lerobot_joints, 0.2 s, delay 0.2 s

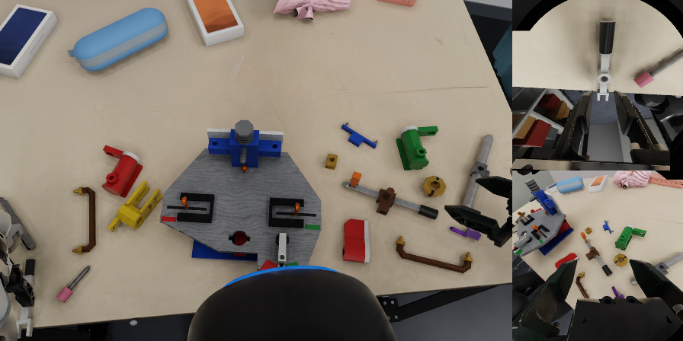R joints 2 -64 -33 12 31 37 73, 259 -320 119, 66 52 -54, 51 -84 -19, 80. L joints -73 69 -89 48 -43 75 -62, 196 366 34, -26 -1 -96, 4 -100 0, 32. Camera 37 23 696, 46 -5 -89, -11 -99 0
{"right_j1.pos": 2.0, "right_j2.pos": -63.8, "right_j3.pos": -32.9, "right_j4.pos": 11.9, "right_j5.pos": 31.4, "right_j6.pos": 37.2, "right_j7.pos": 73.2, "right_grip.pos": 100, "left_j1.pos": -72.9, "left_j2.pos": 68.6, "left_j3.pos": -88.8, "left_j4.pos": 47.7, "left_j5.pos": -43.1, "left_j6.pos": 75.4, "left_j7.pos": -62.4, "left_grip.pos": 40}

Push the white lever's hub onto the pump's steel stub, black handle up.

{"right_j1.pos": 2.0, "right_j2.pos": -63.8, "right_j3.pos": -32.9, "right_j4.pos": 11.9, "right_j5.pos": 31.4, "right_j6.pos": 37.2, "right_j7.pos": 73.2, "right_grip.pos": 100, "left_j1.pos": -69.7, "left_j2.pos": 67.9, "left_j3.pos": -85.8, "left_j4.pos": 48.1, "left_j5.pos": -45.5, "left_j6.pos": 74.7, "left_j7.pos": -58.4, "left_grip.pos": 38}
